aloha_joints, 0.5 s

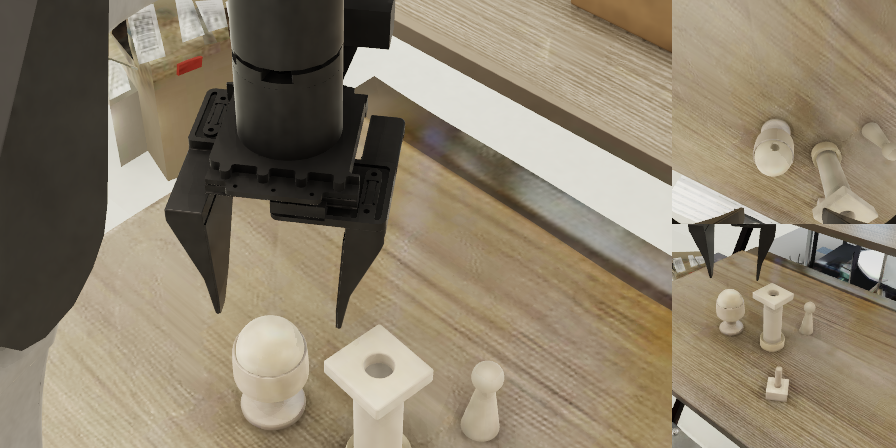R joints 23 104 88 -76 1 -14, 267 101 124, -3 -2 -100, 60 -80 0, 67. Camera 7 -214 590, 49 51 -71, 72 -70 0
[0.405, 1.814, 1.540, -1.327, 0.013, -0.240, 0.90]

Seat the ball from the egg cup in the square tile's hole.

[0.459, 1.828, 1.525, -1.275, 0.006, -0.332, 0.90]
